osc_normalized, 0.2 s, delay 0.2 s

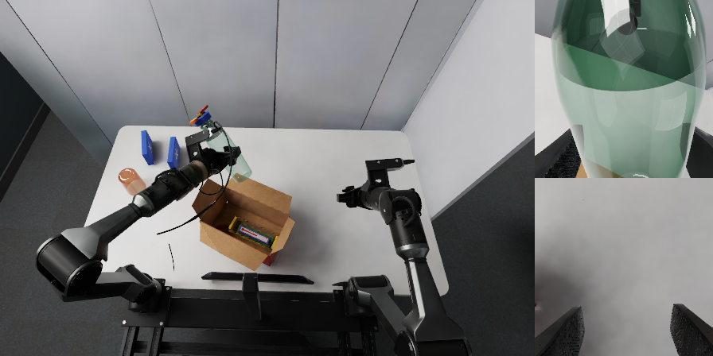R 228 -291 263, 55 3 -83, 7 -100 1, 59. L 351 85 265, 76 -41 -51, -5 -81 59, 66. Camera -158 -40 978, 51 1 -86, 2 -100 0

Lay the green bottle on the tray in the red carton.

[0.000, 0.000, 0.000, 0.000, 0.000, 0.000, -0.28, -0.146, -0.063, 0.000, -0.083, 0.124, -0.002, 0.47]
